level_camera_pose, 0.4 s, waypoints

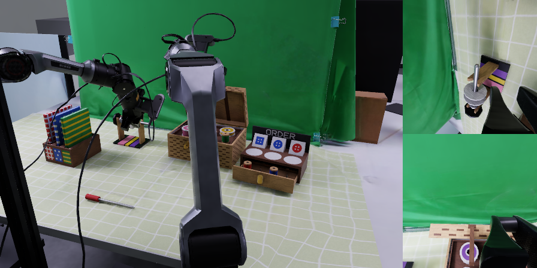R 27 222 989, 36 44 83, 92 0 -40, 20. L -205 368 972, 2 78 63, -28 61 -74, 27. Camera 490, 0 39 92, 100 0 0
R507556497536544583592500460020 L449592493502578563472561426027

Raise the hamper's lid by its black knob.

R512553510538528588592500460014 L451590501500571570473567431028
